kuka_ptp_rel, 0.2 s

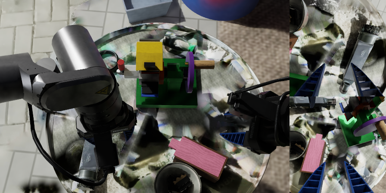R joints -71 -88 73 -121 79 -39 58, 361 -143 126, 21 53 -82, 96 -26 8, 43. L joints -92 57 -88 -101 -77 -70 15, 336 115 80, -14 -8 -99, -25 97 -5, 58. Camera 126 34 797, 41 1 -91, 3 -100 0

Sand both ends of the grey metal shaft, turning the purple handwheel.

R: PTP_REL {A1 1.01, A2 1.43, A3 -2.79, A4 2.24, A5 -1.11, A6 -2.16, A7 -2.03}
R: GRIP(41.7)
L: PTP_REL {A1 0.05, A2 1.18, A3 -0.26, A4 -1.16, A5 -0.87, A6 -0.21, A7 2.90}
